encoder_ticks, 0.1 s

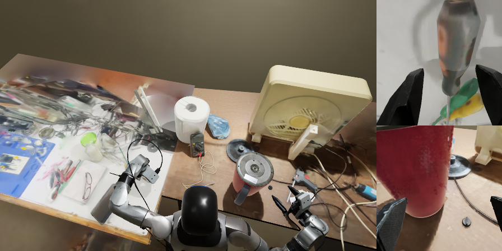R joints 30 -52 -76 -4 45 40 86, 159 -346 149, 82 50 -27, 50 -86 -6, 82. L joints 78 121 77 4 -1 -17 -76, 254 288 17, 6 15 -99, -86 51 2, 48. Camera -141 33 1043, 57 3 -82, 6 -100 0
2384,1452,1179,2005,2557,2498,3025,82,2941,3428,2926,2097,2033,1851,1183,48

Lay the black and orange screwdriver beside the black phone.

2384,1452,1179,2005,2557,2498,3025,82,2939,3427,2926,2090,2040,1862,1183,48
